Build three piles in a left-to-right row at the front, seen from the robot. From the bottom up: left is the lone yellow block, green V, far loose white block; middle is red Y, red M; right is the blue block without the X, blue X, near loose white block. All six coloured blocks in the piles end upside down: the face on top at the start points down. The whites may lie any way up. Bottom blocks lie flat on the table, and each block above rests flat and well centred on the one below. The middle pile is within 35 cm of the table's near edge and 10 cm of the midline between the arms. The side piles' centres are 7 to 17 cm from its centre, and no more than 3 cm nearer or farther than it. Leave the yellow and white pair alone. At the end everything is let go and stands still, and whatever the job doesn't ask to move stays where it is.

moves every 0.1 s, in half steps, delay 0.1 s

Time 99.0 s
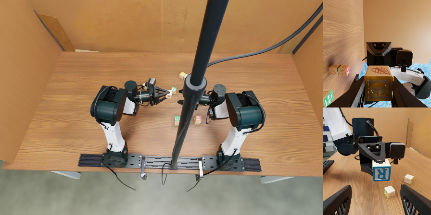C561 R519691371401501516516502599060 L506691374600500510500400501029

R501494506 L501494494
R501494506 L501494494
R501496506 L500494496
R500494504 L500494496
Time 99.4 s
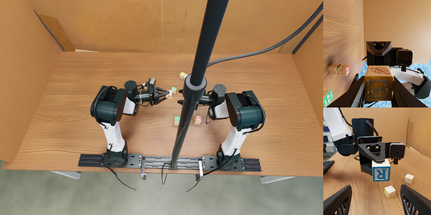C561 R519691371401501516516503599060 L506691374600500509500400502029

R501496506 L500494496
R501496506 L501494494
R501496506 L501494494
R501496506 L500496496
R501496506 L499496497
R500496504 L499496497
R500496504 L500496496
R501496503 L500496496
R501496503 L499496497
R490496505503500499500 L499496497
R479498511503498499500 L500496496
R465498511504496500500 L500496496
R461500513 L500496496
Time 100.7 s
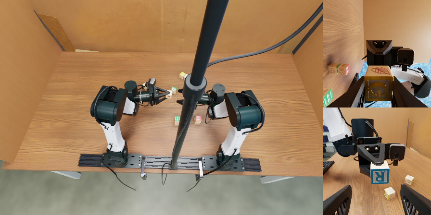C561 R516691372401501515515502599060 L506691374600500509500400502029

R462500512503498499500 L499496497
R469496511 L499496497
R475498510 L499496497
R480500509 L501496498
